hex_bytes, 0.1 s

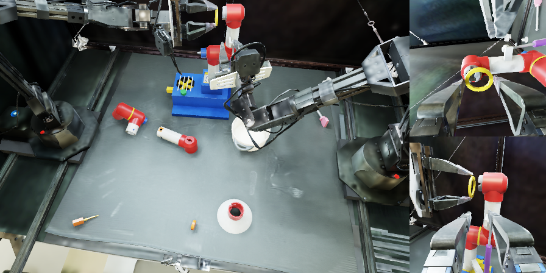R 54 485 584, -23 -24 94, 97 -3 23, 25. L 12 451 651, 100 5 3, -5 100 2, 44. Camera 777, -1 84 54, 100 2 0

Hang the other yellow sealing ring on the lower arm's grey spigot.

8008008008008008009407FB8087FB8008008005CD
